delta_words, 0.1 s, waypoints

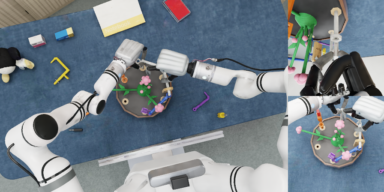R 49 800 153, -48 71 -51, -87 -33 36, 47, tips -23 95 123, -38 135 140, -30 83 79, -44 83 63, -60 81 54. L -2 846 226, 67 71 -22, 30 1 95, 10, tips 15 101 114, 42 113 137, 32 81 77, 43 81 61, 56 86 48. Camera 1008, 0 99 10, 100 0 0

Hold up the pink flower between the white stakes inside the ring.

R right 0 tipaway 0 open 6t500501499i500499500 L left 1 down 4 near 1 tipaway 0 close 10t500500500i500499500
